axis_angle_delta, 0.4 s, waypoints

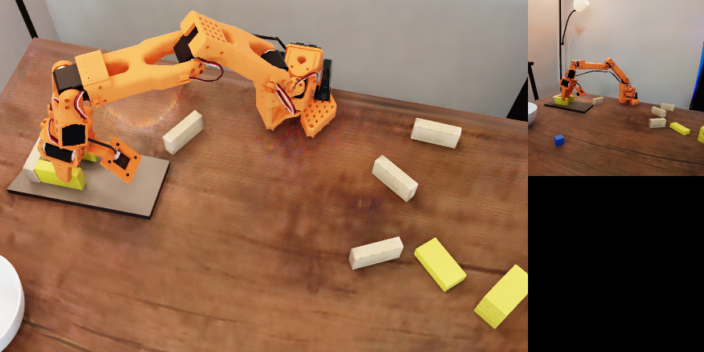R 171 -253 43, 11 -20 -97, -99 1 -12, 14. Camera 529 74 700, -52 -11 -84, -21 98 0

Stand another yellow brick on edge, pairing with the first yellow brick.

position: 0.0 0.0 0.0; rotation: 0.86 0.51 0.03 0.1; gripper: 2.7
